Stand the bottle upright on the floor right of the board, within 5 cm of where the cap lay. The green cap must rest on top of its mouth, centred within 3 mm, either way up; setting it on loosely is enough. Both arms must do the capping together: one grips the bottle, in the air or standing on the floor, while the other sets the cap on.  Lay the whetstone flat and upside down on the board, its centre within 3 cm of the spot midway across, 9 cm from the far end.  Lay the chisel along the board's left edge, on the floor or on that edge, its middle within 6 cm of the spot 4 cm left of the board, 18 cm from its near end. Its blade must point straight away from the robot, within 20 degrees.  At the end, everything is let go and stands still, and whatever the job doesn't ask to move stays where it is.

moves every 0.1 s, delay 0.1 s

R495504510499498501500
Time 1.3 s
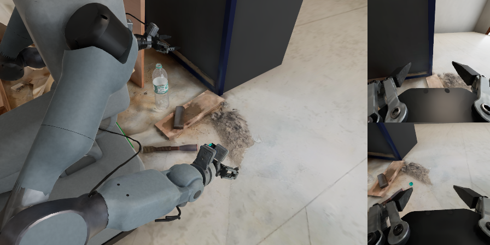C548 R537694376551559562577500436102e439600281 L492649504588523541542499409102e343630435

R490508520499497503500
R486509529499495504500
R486510532498494503500
R489508527498495502500
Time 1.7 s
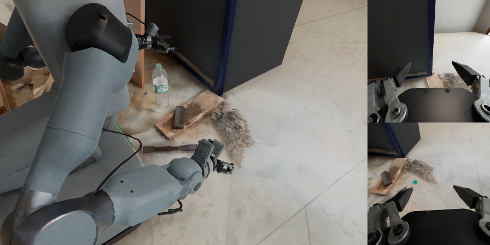C548 R532698385545564563580502440102e442604282 L492649504588523541542499409102e343630435

R488509528499495503500
R486511530498495504500
R484512533498494504500
R489507524499496502500
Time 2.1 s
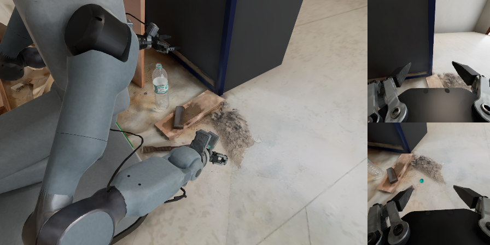C548 R526702396537567564584505446102e447610285 L492649504588523541542499409102e343630435

R490507523499496502500
R487511527498495503500
R484512533498494504500
R489508523499496503500
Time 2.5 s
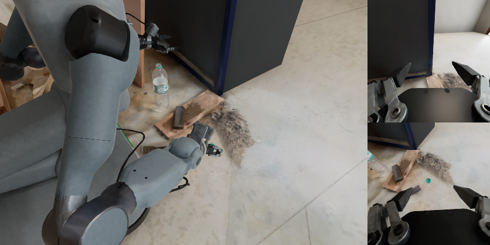C548 R521706406530571564587507452102e451617289 L492649504588523541542499409102e343630435

R489508523500496502500
R486512527498494502500
R483513533498493502500
R490508524499496501500
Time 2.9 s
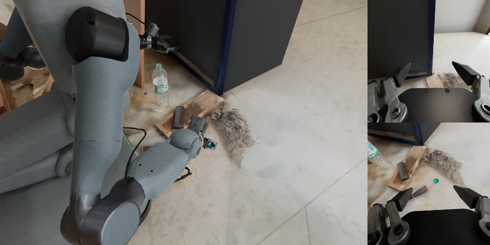C548 R516710417524573565591508458102e455623294 L492649504588523541542499409102e343630435

R488510523500496501494
R485513526499494500494e518513513
R482514531499492500500e521515516
R488510521499494500500
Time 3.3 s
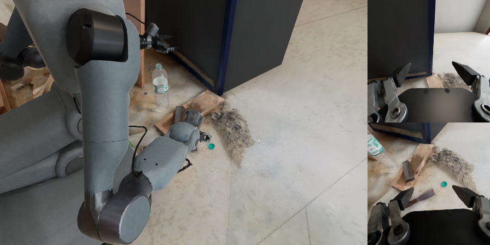C548 R511714427518573566593508465096e460629299 L492649504588523541542499409102e343630435

R489511521499494500495
R485513527499493499495
R483514532500492498500
R487511522500495499500
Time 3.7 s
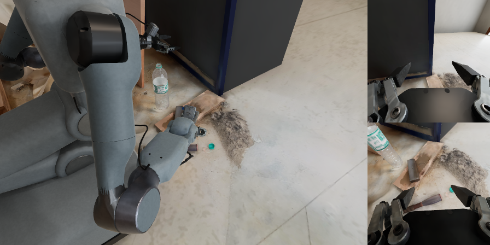C548 R505718437514573567596506474092e465634306 L492649504588523541542499409102e343630435

R488511521500495499494
R485513526499493499494e515511519
R482514532499491499500e517513523
R489510521499494499500
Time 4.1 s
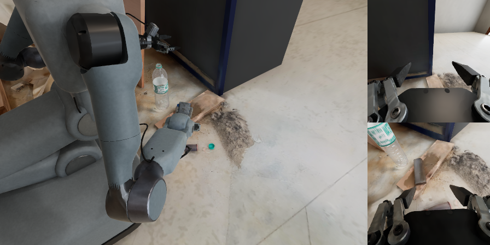C548 R500723447509574567599504483086e468638313 L492649504588523541542499409102e343630435

R489510518500495499500
R489511518500495498500
R488509520500495499500
R491507516499496499500
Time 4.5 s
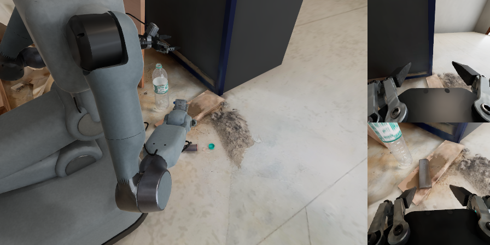C548 R496726454505573568599502490086e471641319 L492649504588523541542499409102e343630435

R495505510
R495504508500498500493
R495505507500497500494e507502507
R496504508500497500495
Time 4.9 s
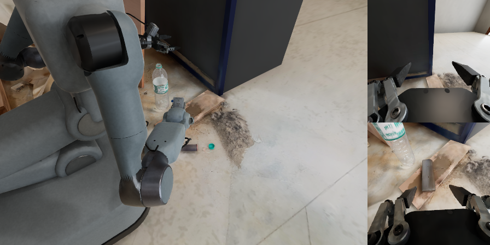C548 R494728457504574567600501493081e472643323 L492649504588523541542499409102e343630435

R496503507
R496503507500499500500
R495503507500498499500
R496503507
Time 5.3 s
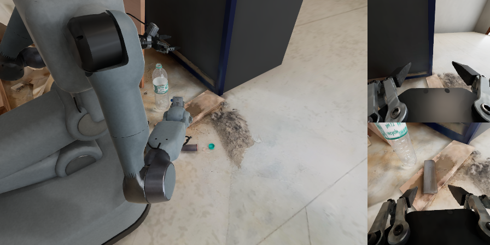C548 R493729460503574567600501496080e473644325 L492649504588523541542499409102e343630435

R497502505
R498501503
hold
hold
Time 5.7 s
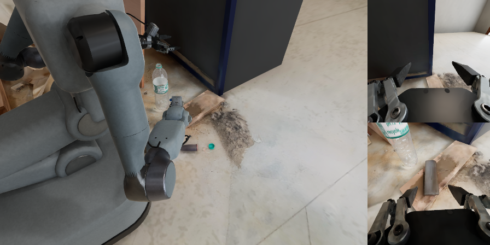C548 R492730461502574567600500496080e474644326 L492649504588523541542499409102e343630435

hold
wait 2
R500506506
R500512511500502500500
R499518516
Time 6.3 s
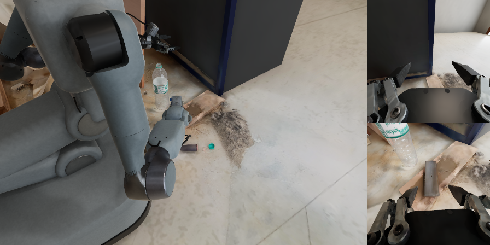C548 R492732464503574568600500495080e473646329 L492649504588523541542499409102e342629436

R499522518499503500500 Le495497512
R501523518 Le494496514
R500523517
R501519511 L501502496497501499500
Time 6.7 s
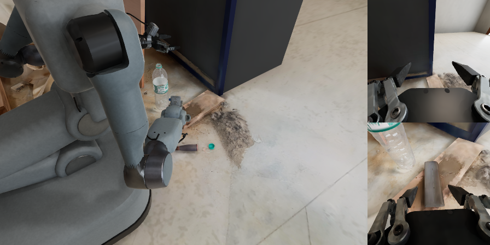C548 R491740472505574567600500493080e471648338 L491649504588523541542499409102e341629438

R501515508 L500503494495501498500
R501508503500501500460e510500506 L500504493494500497500
R501503501500501501460e512498501 L499505493492500497500
R501502498499500500460 L500507491491501497500e496496503
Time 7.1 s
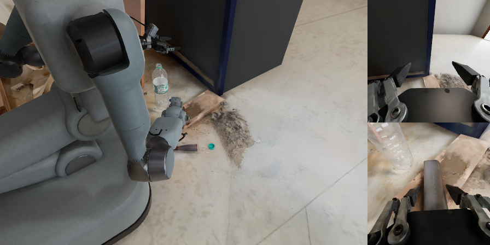C548 R492743474506574568600500492051e473649342 L492650501590523538541489409102e341628438

R500502498499500500460 L499507491491501496500e495495505
R499502497499500500460 L500508488489501496500
R499502497499500500460 L500510486488501496500
R499493497500500501460e509497494 L500509487488501495500
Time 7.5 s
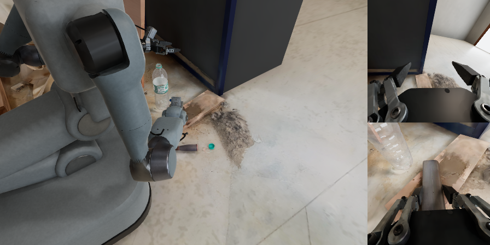C548 R492743474506574567600500492049e475649342 L492652497592522533539473412102e339627437

R500485497e511496490 L499509487487501495500e496496500
R502476498502500504490 L499509487487501495500e495496503
R502467503504502507490 L500509486488502496500
R505465500506504511490 L500510486488502496500
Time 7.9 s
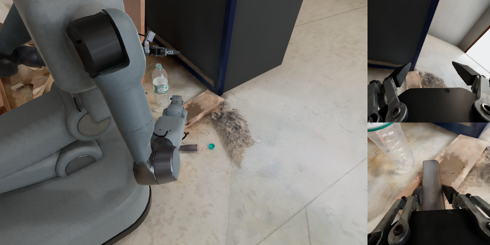C548 R491738472502574567599505491049e477647338 L492655493594521528535457417102e339626436

R505465497507504513490 L500509487488501495500
R507467495507505515490 L500510487487501495500
R506468495508506517490 L500510486487501495500e497497504
R506469495508506517490 L500510486488501496500e496497507
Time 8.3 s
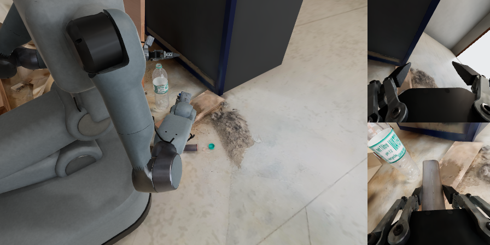C548 R492725470491567574594530485049e478645331 L493657487596517523529438427102e339626434

R507471493508506517490e506493484 L499511485488502496500
R507470493508506518490e507492484 L499510485487502496495
R507470493507505517490 L499511486487501497495
R506469494508505517490 L500510486487501497500
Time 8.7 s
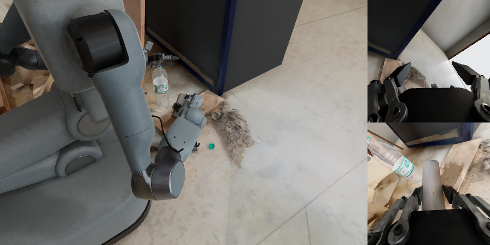C548 R494714467481556581582554482049e478643325 L493661481597515518523424439098e338625435

R505470494508506517490 L500510486487501496500e498499506
R506471493507506518490 L500511486487501496495e498499508
R506470493508505518490e506492487 L500512484487502497495
R507469493508506517490e509491486 L500510484487502497493
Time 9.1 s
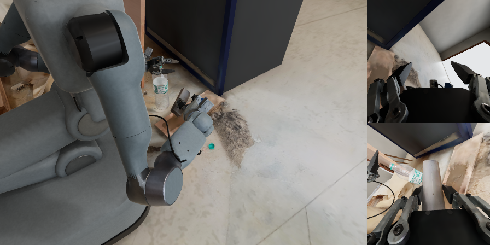C548 R495703465475541588563576483049e477642321 L493664476598512513517413454093e338625435

R507473491507505517490 L500510485487502497495
R503471493508505518490 L500510486487502497493
R506470493508506517490 L500510486487501497495e501502506
R506471492507506517490e506491487 L500510486487501496500e501502507
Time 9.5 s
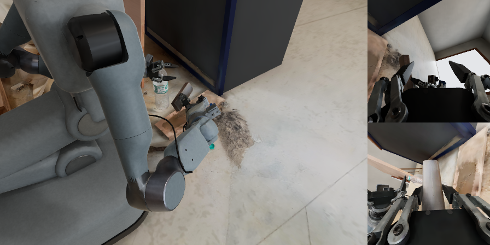C548 R497693461474526593541590486049e478639317 L493667470599509510512405471086e339626435

R505470493508505518490e511489485 L500510485487502497500
R504472493507504516490 L500510487489502498500
R502475494507504515490 L500507489491501497500
R503480495506503511490e508491490 L500506493493501498500
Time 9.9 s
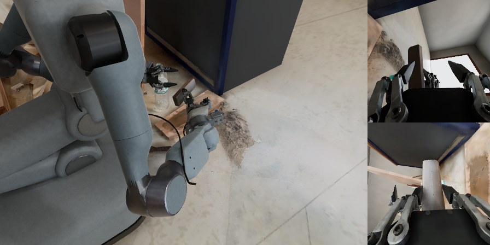C548 R498683458476512596517598492049e479636313 L493670465600506506506401486085e339627436

R504482496505503509490e515489490 L500506494494501499494e500501508
R503485496503502507490 L501503495495500499494e499501510
R500485498504502507490 L500504494496501499500
R500485499504501506490e511493494 L500503495497501499500
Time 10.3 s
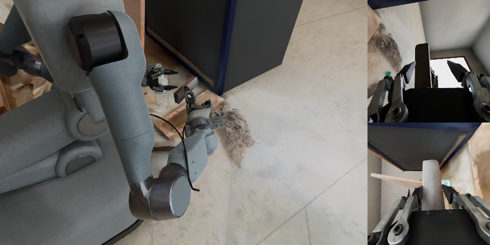C548 R499679457479505598506600496049e482634310 L493671463600504505505400493080e340627438

R502489499503501504490e517491495 L500503497
R501490498502501502490 L500502496498500499500
R500488499503501504490 L500502496497500499500
R500487499503501505490 L500503496496501499500e500501505
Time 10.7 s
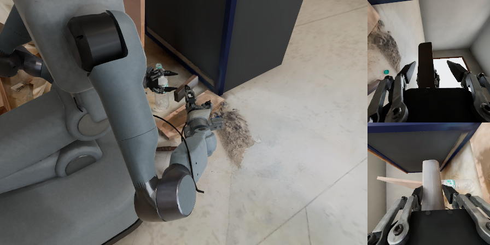C548 R499677456480502598500600498049e485631309 L492672462600503505504400496080e340627438

R502488499503501504490e512493496 L501502496496501499500e500501507
R502490499503501502490e513493497 L501502497
R501493500 L500501498
R500494501
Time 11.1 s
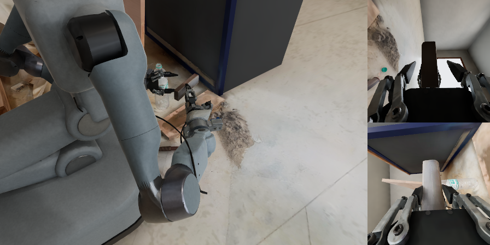C548 R500675456481500598497600500049e487630308 L493673462600503504503400500080e340628439

R502494501
R502494501
R501494501
R501496500
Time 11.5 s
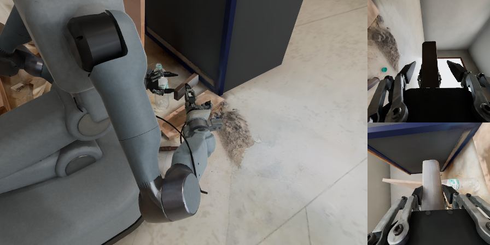C548 R500675456482499598497600500049e487630308 L493673462600503504503400500080e340628439

R501496500
R501496500
R501496500
R501496500
R500497500
R500498500
hold
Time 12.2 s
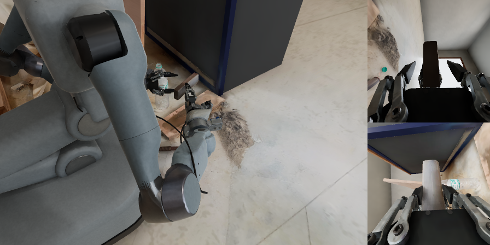C548 R500674456482499598497600501049e487630308 L493673461600503504503400500080e340628439

hold
L508500500
L515500500
L521500501
Re512494499 L523501501
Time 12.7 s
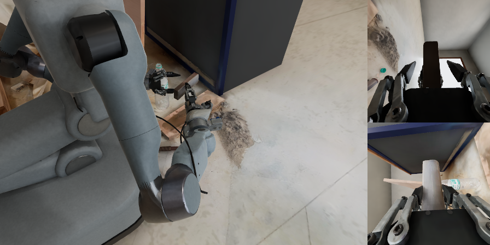C548 R500674456482498598497600501049e488630308 L497673462600503504503400500080e343631440

Re514493499 L523500501
L523500500e515512509
R498500501 L518500500e511509511
L514500500
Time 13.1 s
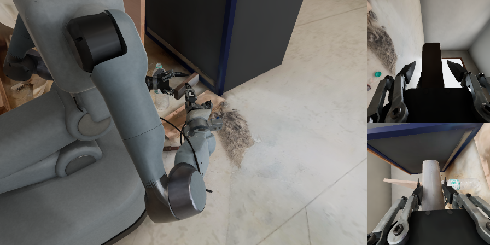C548 R500674456482498598497600501049e491628308 L506673462600502504502400500080e348635441

L507501501501500501460
Re506497500 L503500501501499500460
Re506497500 L501499500500499500460
L501499499500500500460
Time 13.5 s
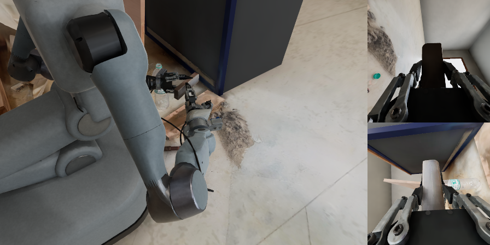C548 R500673456482498598497600501049e492628308 L507673462600503504503400499049e350636443

L500500499500500500460
L500500499500500500460
L500500499500500500460
hold
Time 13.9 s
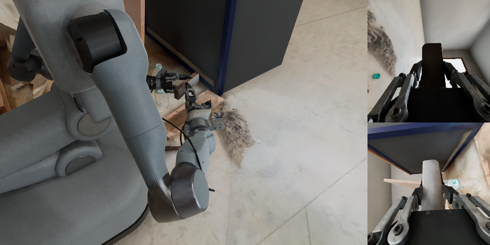C548 R500673456482498598497600501049e492627308 L507673462600503504503400499049e350636442

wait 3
R500500500499500500525
R500500500499500500525
R500500500500500500522
R501503499499500500507 L501496501e500500507
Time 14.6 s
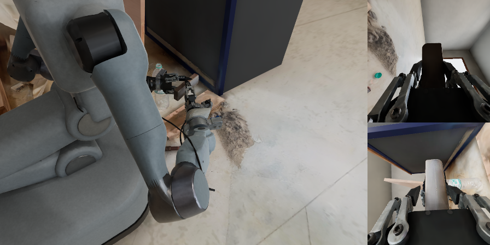C548 R500672456481497598497600502072e492627307 L507675462600504504504400499049e350636443

R503506490 L505498505501500501490e502501511
R504506482 L509501507503501502490
R504508476498497499500 L511502511505500503490
R503510477497495497500e515484492 L511504511505500504490
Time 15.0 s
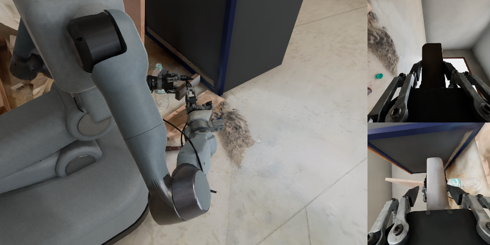C548 R500673451479498598497600501073e494624305 L510676463600507504507400496049e352637446

R504512479496492494500e521484496 L512506512505500506490
R502513481496490493500 L514506514506501506490
R501518486495487491500 L517503516507501506490
R499521490494485490500 L519505517508501506490
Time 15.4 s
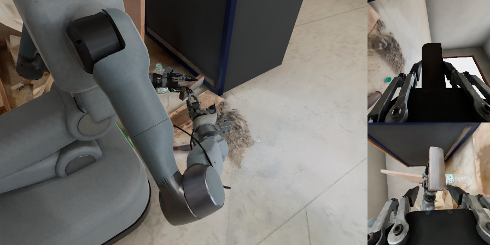C548 R499676444465504593507600498073e502619306 L515680468598517504517402488049e356639449

R501519494494485489500e529490515 L520505516508501507490
R500519494494485489500e531489517 L520507516508501508490
R500520493493484489500 L520507517509501507490
R500520493494484489500 L520507518509501507490
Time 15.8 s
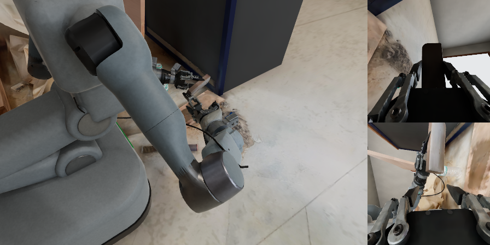C548 R498682442446518582524597495073e512617312 L522684474596528505528407477049e363643454

R500518495495485489500 L520509518508501508490
R500518495494485489500e527488522 L521508518508501508490
R500517495494485489500e529484524 L521507518508501507490
R500518495494484488500 L521507517508501507490
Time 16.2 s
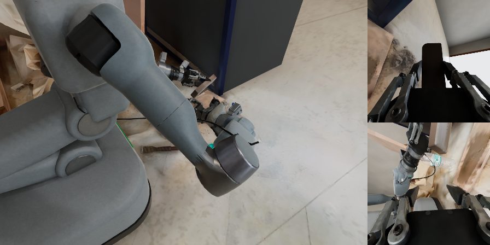C548 R497688440432532566540592497073e520614320 L529689480592539507539414466049e372646460

R498518494494484489500 L521509517508500508490
R499517495495484489500 L521508517508500508490
R500517495495485489500e523485529 L521507516508501508490e528502519
R500517496495485489500e524482531 L521508518508501508490e528501520
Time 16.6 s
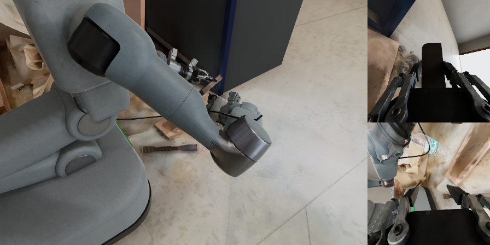C548 R495694438425546547553584502073e528610330 L537694486586550511549424457049e382647465

R500518494495484488500 L519509518509501508490
R499517494495484489500 L517510519508501508490
R500517495497484490500 L515511516508501507490
R501517495499484490500e514485533 L514511518508500507490
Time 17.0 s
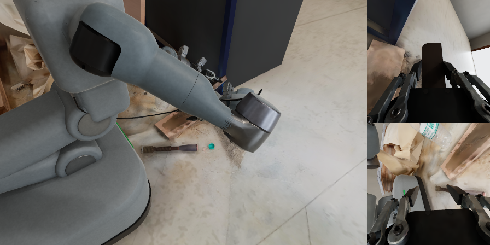C548 R494699436424560526564576513073e535604342 L543699493580558515556436448049e392648471

R502517495502484491500e513485532 L510514516508500508490
R504518494504484492500 L508514516508501508490e521495516
R504519495505484493500 L503516516508501509490e517494516
R503518496507484494500 L499517517509501509490
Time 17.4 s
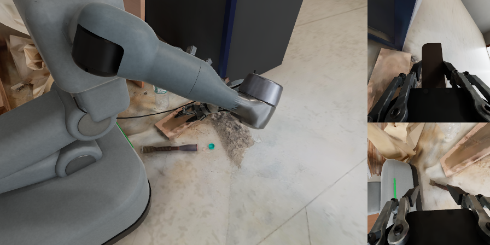C548 R493705434426567512566567533073e538601353 L545706498572566521563450441049e400647474

R503517497508483495493 L497518516509501508490
R504518496507484494493e501498522 L496519515508500508490
R504518497507484494493 L494520514508500509490
R504518496508483494500 L492520514508501509490
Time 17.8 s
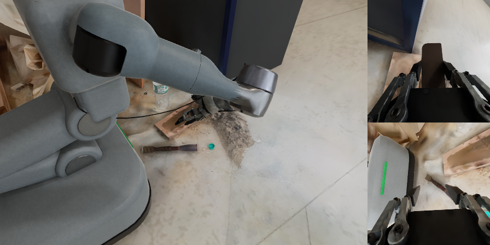C548 R493711432429571502559557557066e539601362 L543714503564572528568466435049e405645477

R503517496508483495500 L491520515508501508490e509495509
R503517497508484495500 L491520515508500508490e510495509
R503517498508484494495 L491520516508500508490
R502517497508484494495 L491520516508500508490
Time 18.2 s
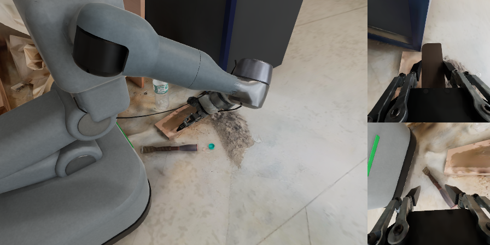C548 R494717430435576493545546577064e538601368 L539723507555576535570481431049e409644479

R501516498509484495494 L492521513507500507490
R501516498509483495500 L493521511506501506490
R501516498508483495500 L494520511506500505490
R500515499508484495500 L495519512505500505490
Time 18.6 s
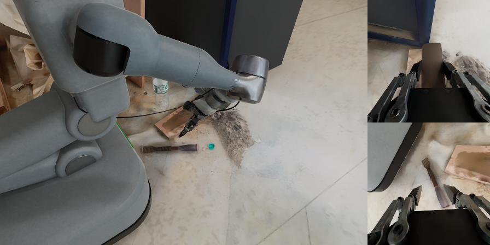C548 R494723429443581487526533591058e537601372 L535732511549577541570493429049e413644479

R500510500505491497500 L498511507503500503490
R500510499505491497500e498504500 L498509507502500502490
R501512499507488496500e498505500 L500509507502499501490e508496505
R497509501506491498500 L500507506502499501490e508496506
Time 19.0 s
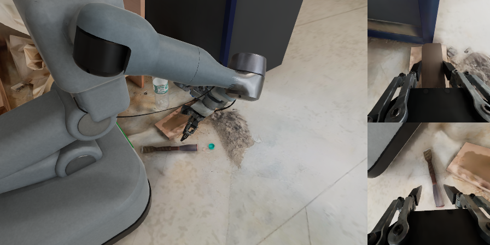C548 R495728428451586485512523597058e537601374 L534738512546578543570498429049e416644478

R497508501504492498494 L500506506
R499509499504492498494 L499506506502500501490
R499508500504493498500 L500506505
R500505500503496498500 L501502504
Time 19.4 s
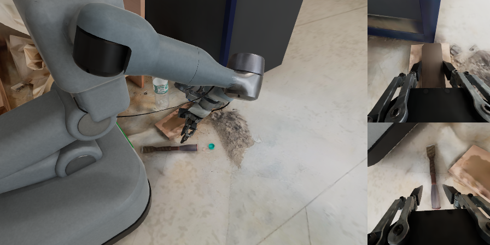C548 R495730427455588484501518598053e536602375 L533741512545578544570500428049e418643479

R499504501503496499500 L502502505
R500505501503496499500 L502503504
R501506500503496498500 L501505504
R500504501502497499500 L501502504e505496506
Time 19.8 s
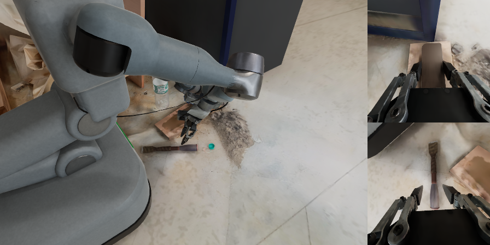C548 R495732427458589484495515599053e536602375 L534743513545578544570500428049e419643479

R499502502 L501499504e504496507
R500502502e498504498 L501497505
R501502501e499504496 L500498505
R501502502 L500498506
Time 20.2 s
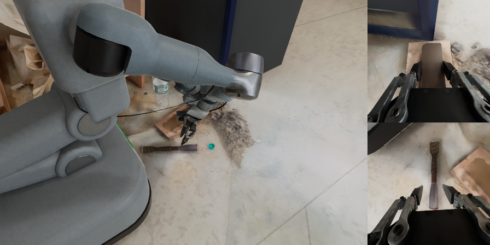C548 R494732427458589484492514599053e536602375 L534744512545578544569500428049e420642480

R502502501 L500498506
R502502501 L501498505
R501502501 L501497505
R501502501 L501497505
R501502501 L501497504
R502501501 L501498504
L501498504
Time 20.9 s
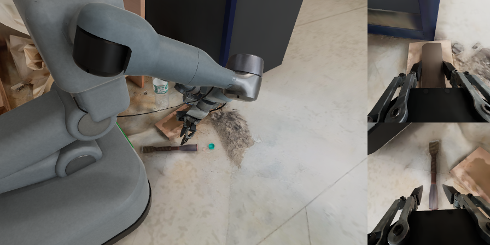C548 R494732427458589484493514599053e536603375 L534744512545578544570500428049e420642480

L501497504
L501497504
L501497504
L501497504
L501497504
L501498504
L500499503
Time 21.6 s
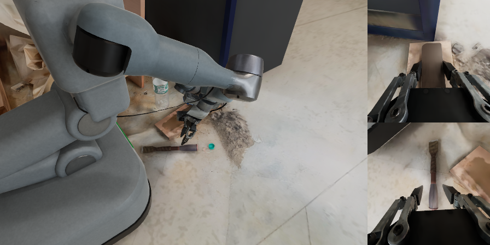C548 R495732428458589485494514599053e536603375 L534743513545578544570500428049e420642480

L500499502
hold
hold
R495507500500502500495 L500500501500500500525
R491514501500503500495 L500499501500500500525
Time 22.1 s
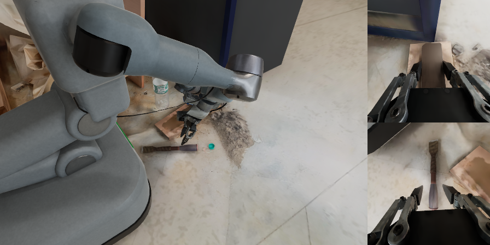C548 R495733428458589486495514599052e535604375 L534743513545578544570500428050e420642480

R485521499500502500493 L500500501500499500522
R483524500500502500500 L497502501500499500508
R484525497 L492497496
R486525496499501500500 L488491491
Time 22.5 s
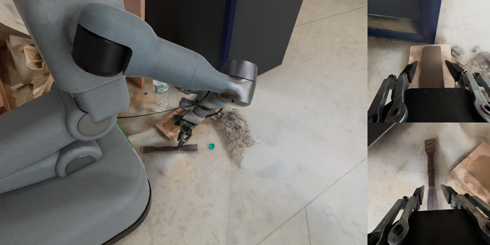C548 R489742428457589487499513599045e532609376 L534741514545577545570500429073e418642481

R489520497e488519499 L482487483500502500500e476500510
R491515497e490516497 L480484478500503500500e470500511
R494507500500501501460 L476486474500505500500
R498502501500500501460 L476487470500505499500
